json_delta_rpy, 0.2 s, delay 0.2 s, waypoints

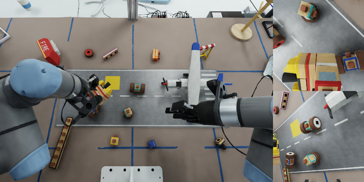R 326 -157 175, 15 64 -76, -29 -70 -65, 48. L 427 166 145, 25 -5 -97, -66 72 -21, 32. Camera 226 -18 691, 35 -1 -94, -1 -100 1

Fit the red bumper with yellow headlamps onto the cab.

{"right": {"position": {"x": -1.5, "y": -4.0, "z": 0.2}, "rotation": {"roll": 0.0, "pitch": 0.1, "yaw": 0.4}, "grip": 0.55}, "left": {"position": {"x": 62.3, "y": -5.6, "z": -43.6}, "rotation": {"roll": 19.9, "pitch": -5.0, "yaw": 24.6}, "grip": 0.00}}
